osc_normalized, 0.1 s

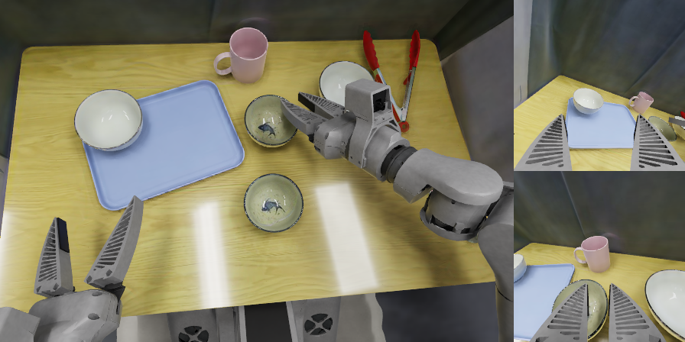R 568 -72 100, 71 43 -55, 40 -90 -17, 35. L 355 255 179, 93 -1 -37, 12 -94 32, 119. Camera 273 63 640, 28 -9 -96, -8 -99 7

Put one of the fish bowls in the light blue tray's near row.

[0.002, -0.021, -0.005, -0.006, 0.000, -0.003, 0.39, 0.000, 0.000, 0.000, 0.000, 0.000, 0.000, -0.99]
